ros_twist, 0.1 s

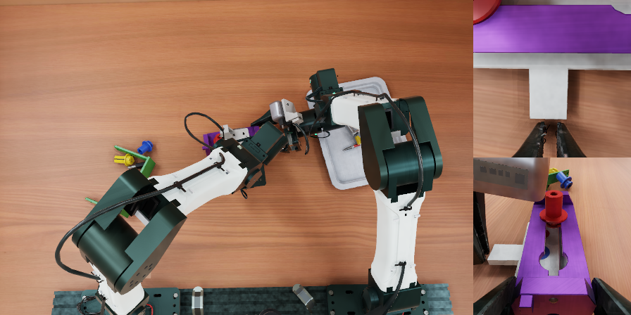R 365 -21 38, -13 96 -26, 99 14 0, 48. L 278 25 17, 25 4 -97, 12 -99 -1, 6. Camera 17 19 892, 33 1 -95, -2 -100 -2

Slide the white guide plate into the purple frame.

right_twist: {linear: {x: 0.000, y: 0.000, z: 0.000}, angular: {x: 0.00, y: 0.00, z: 0.00}}
right_gripper: {position: 0.003}
left_twist: {linear: {x: 0.029, y: 0.010, z: -0.003}, angular: {x: -0.02, y: -0.01, z: 0.03}}
left_gripper: {position: 0.006}
